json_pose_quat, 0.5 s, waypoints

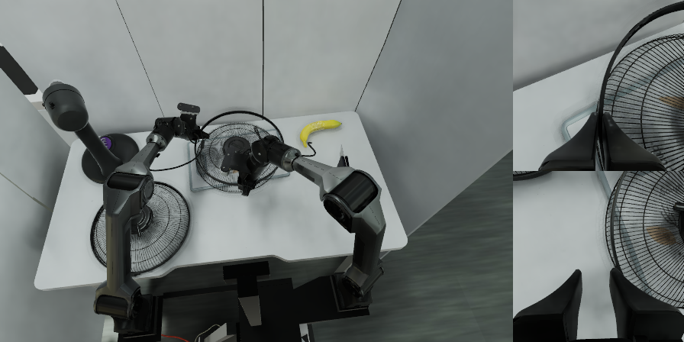R 321 -25 134, 12 31 -94, 96 -29 2, 26. L 578 129 87, 52 -23 -82, -40 -92 1, 5. Camera -145 -38 940, 53 -3 -85, -10 -99 -2
{"right": {"position": [0.321, -0.025, 0.134], "rotation": [0.091, -0.789, -0.590, -0.143], "gripper": 0.026}, "left": {"position": [0.578, 0.129, 0.087], "rotation": [0.064, 0.934, -0.195, 0.292], "gripper": 0.005}}

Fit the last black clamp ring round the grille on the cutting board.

{"right": {"position": [0.344, -0.056, 0.168], "rotation": [0.063, -0.900, -0.417, -0.114]}, "left": {"position": [0.593, 0.130, 0.082], "rotation": [0.083, 0.923, -0.244, 0.286], "gripper": 0.003}}
